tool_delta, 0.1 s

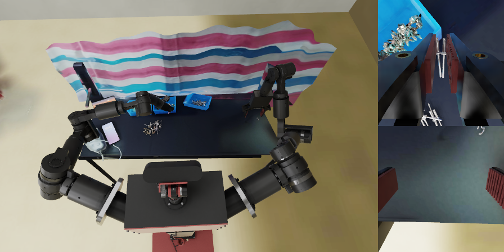R 373 1145 652, 1 100 -1, 100 0 5, 86. L -100 1193 727, 30 89 34, 78 -2 -62, 11. Camera 1288, 1 89 45, 100 -1 0

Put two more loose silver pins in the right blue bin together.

R500500500500500500500 L556525521499506498496
